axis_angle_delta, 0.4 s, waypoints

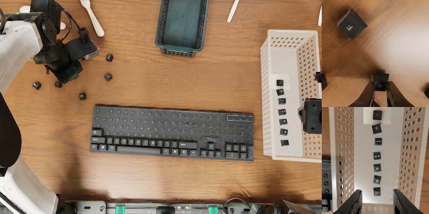R 245 -316 142, 28 1 -96, 1 -100 0, 32. L 376 269 25, -1 0 -100, -76 -65 1, 14. Camera 133 3 719, 21 2 -98, 1 -100 -2

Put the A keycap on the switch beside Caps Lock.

right position: 7.5 -0.3 -1.4; rotation: -0.03 0.93 -0.35 6.7; gripper: 3.2
left position: -3.1 -2.9 4.5; rotation: -0.03 -0.35 0.94 10.8; gripper: 0.8
